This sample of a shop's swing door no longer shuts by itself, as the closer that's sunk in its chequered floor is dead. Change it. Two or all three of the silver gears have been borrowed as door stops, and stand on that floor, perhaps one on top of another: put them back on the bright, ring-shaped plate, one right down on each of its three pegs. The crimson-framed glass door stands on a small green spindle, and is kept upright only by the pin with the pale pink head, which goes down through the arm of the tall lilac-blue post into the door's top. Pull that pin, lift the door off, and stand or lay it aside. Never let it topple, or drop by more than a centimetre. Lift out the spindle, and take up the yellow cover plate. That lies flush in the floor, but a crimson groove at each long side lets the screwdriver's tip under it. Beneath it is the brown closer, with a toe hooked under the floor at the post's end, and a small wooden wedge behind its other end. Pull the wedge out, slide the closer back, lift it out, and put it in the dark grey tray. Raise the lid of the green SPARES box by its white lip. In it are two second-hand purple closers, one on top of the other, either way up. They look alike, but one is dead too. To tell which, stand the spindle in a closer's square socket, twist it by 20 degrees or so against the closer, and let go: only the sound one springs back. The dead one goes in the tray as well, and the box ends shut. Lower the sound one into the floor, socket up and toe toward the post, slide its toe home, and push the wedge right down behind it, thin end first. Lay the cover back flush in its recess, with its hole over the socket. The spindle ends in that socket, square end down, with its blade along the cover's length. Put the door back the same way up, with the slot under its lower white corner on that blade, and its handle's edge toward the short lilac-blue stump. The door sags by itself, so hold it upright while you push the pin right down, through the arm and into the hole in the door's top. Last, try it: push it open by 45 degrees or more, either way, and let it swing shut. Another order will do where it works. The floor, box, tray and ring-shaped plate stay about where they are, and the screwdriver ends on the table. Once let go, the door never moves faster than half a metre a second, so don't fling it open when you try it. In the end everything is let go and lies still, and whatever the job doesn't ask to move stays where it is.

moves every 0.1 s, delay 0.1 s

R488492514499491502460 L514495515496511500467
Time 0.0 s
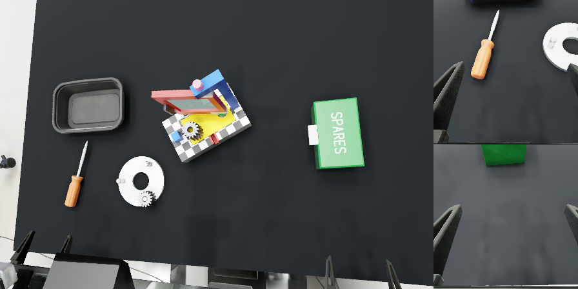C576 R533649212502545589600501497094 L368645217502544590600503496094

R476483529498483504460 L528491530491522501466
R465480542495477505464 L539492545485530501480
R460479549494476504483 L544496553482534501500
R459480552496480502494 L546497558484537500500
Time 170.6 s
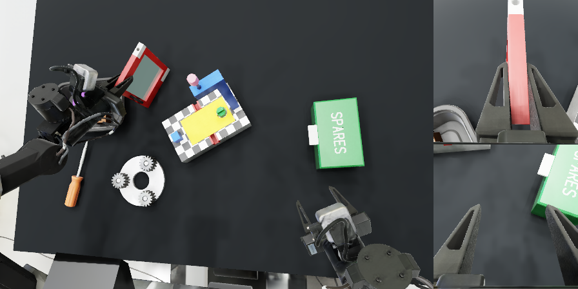C576 R514640242466558574591501541058 L412647310545546576586500449014

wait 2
R489491511502497502500 L500494500
R477482523503494504500 L500487500
R467476531503491505500 L508476495499505499490
R464477533502491504500 L517466491498509499490
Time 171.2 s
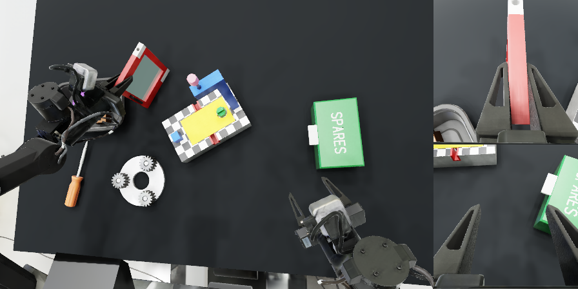C576 R509634248460554575589502546058 L412646309545548575586500449014

R463477533503493503500 L531461486499516497490
R462477533503493503500 L540456484500521494490
R461477533503493503500 L543458482500522493490
R462478534504494503500 L542461481499521494490
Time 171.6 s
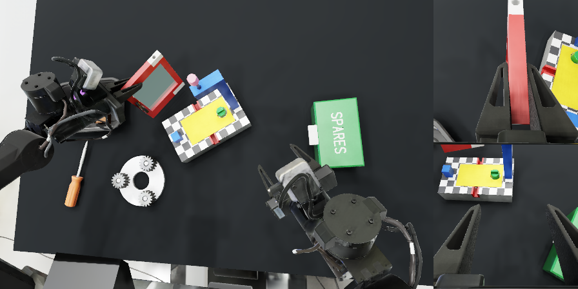C576 R495623261451547573584503554058 L425638302563553558571492430014

R461478533504495503500 L540466482499519494490
R462479532504496503500 L537471484499518494490
R461478532505496503500 L530483485501511495490
R462479532505496502500 L524493485502505497490
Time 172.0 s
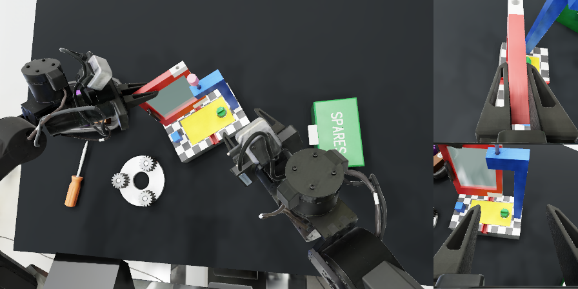C576 R481612274445539574581503559058 L439629294578550538551485415014

R466482528504497502500 L517497486502502498490
R470486525503498502500 L511496488502501498490
R478491517502498501500 L507492493502500498490
R484495512502498500500 L506494494
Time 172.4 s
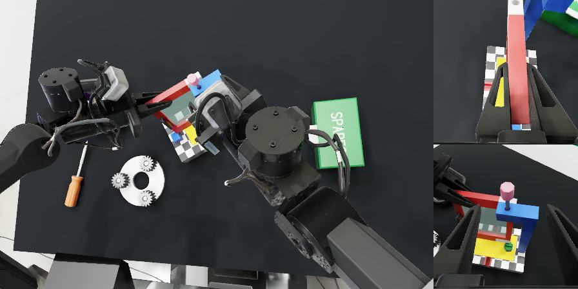C576 R470604285441532574579501562058 L445631289579550536549485414014

R491499505 L504494496
R495501502 L502494498
R498502500 L500494499
L500493499
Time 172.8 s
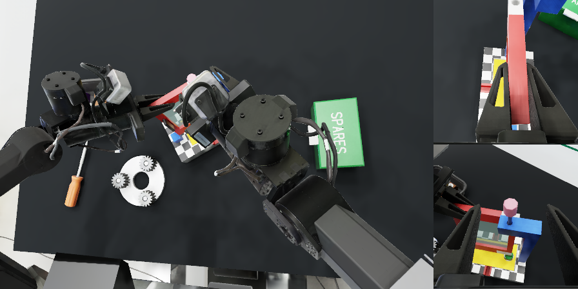C576 R467603287440530574578500563058 L446631288579549536548485414014

L500493499
L500493499
L500494500
L500495500
L500496500
L500496501
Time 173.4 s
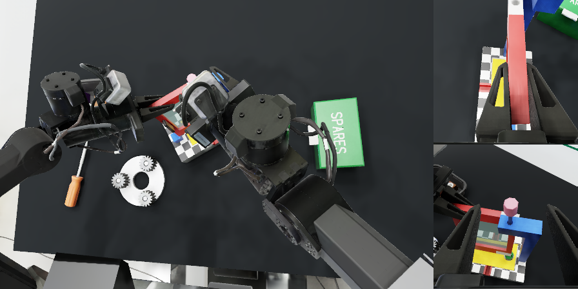C576 R467603287440531574578500563058 L446631288579549535548484414014

L500497501
L500498501
L500498501
L500498501
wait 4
L505500502
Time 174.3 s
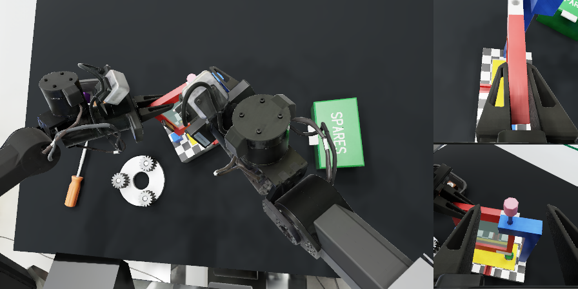C576 R467603287440531574578500563058 L446630288580549536548484414014

L509501503
L508506501
L504512499
L501513498
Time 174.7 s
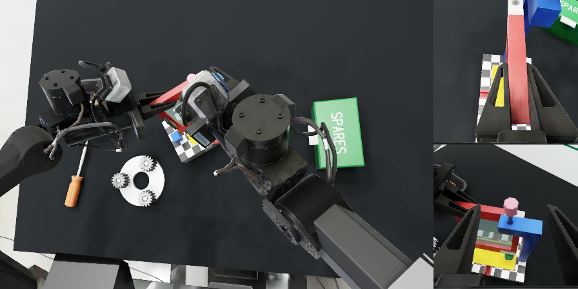C576 R467604287440531574578500563058 L448629289580547536548485414014

L499512498
L499511497500500501490
L500510497501501501490
L499507498
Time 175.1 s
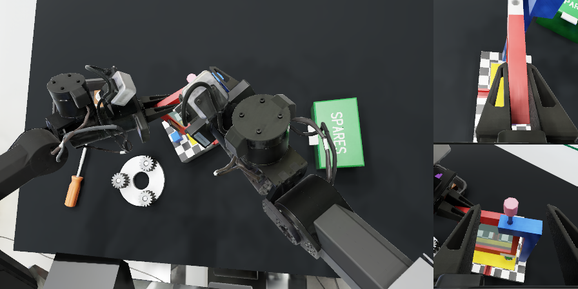C576 R467604287440531574578500563058 L449632288580547536548485413014

L499505498
L499504499
L499504499
L499504499
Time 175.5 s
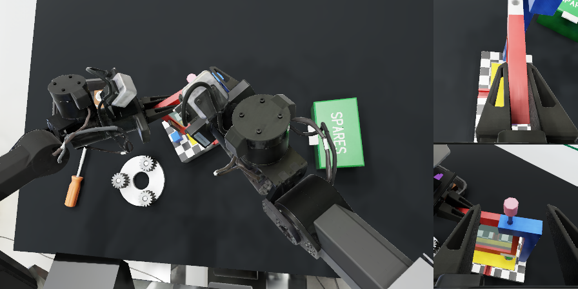C576 R467604287440531574578500563058 L448632288580547536547486413014

L499504499
L499504499
L499504499
L500503499
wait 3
L501503496504499501490
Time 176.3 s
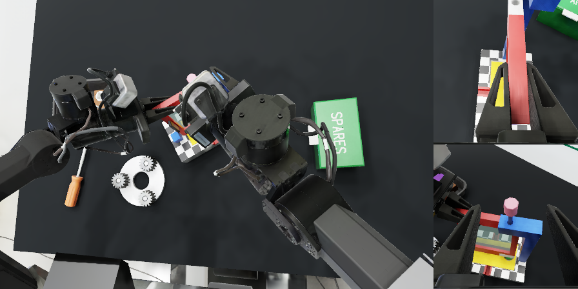C576 R467604287440531574578500563058 L448633287580548536547486413014

L502505492507499502490
L503502489507500502490
L503501490507500503490
L503501492505500502490
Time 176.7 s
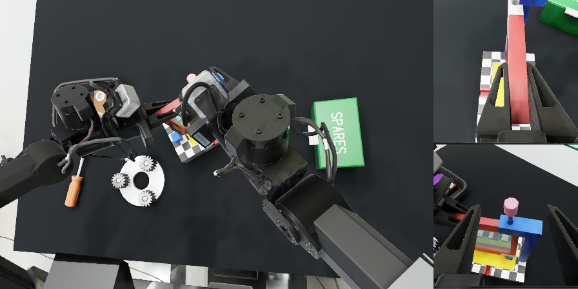C576 R467604287440531574578500563058 L449634285579546541548495412014

L503501494504500502490
L502501496
L501501498
hold
